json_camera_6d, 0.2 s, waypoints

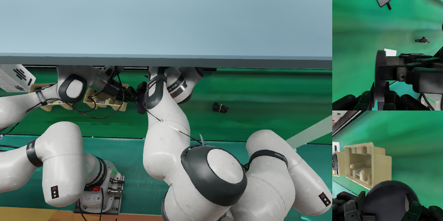R -117 -69 917, -69 25 69, 72 40 58, 69. L -142 -47 889, 72 40 57, 68 -25 -69, 17. Camera 931, -3 -46 -89
{"right": {"position": [-0.117, -0.069, 0.917], "rotation": [0.129, -0.885, 0.447, 0.716, 0.395, 0.575], "gripper": 0.069}, "left": {"position": [-0.142, -0.047, 0.889], "rotation": [0.131, -0.884, 0.449, 0.682, -0.248, -0.688], "gripper": 0.017}}

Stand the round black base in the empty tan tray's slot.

{"right": {"position": [-0.116, -0.069, 0.915], "rotation": [0.129, -0.885, 0.448, 0.716, 0.395, 0.575], "gripper": 0.089}, "left": {"position": [-0.141, -0.047, 0.889], "rotation": [0.131, -0.885, 0.447, 0.682, -0.247, -0.688], "gripper": 0.000}}
